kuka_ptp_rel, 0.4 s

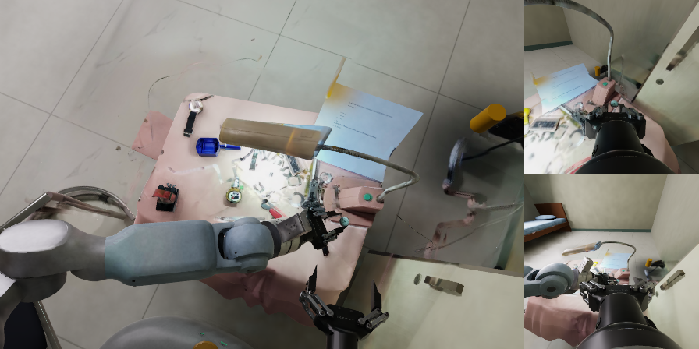R joints -78 37 16 138 62 -29 43, 427 -200 234, 82 14 -55, 15 -99 -2, 104. L joints 12 -78 51 -72 -60 23 -15, 555 -191 45, 51 -58 -63, -73 -68 3, 30. Camera 357 -67 949, 25 10 -96, 38 -93 0

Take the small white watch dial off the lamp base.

L: PTP_REL {A1 0.12, A2 2.48, A3 -0.11, A4 -2.27, A5 -0.14, A6 0.00, A7 0.28}
L: GRIP(9.1)
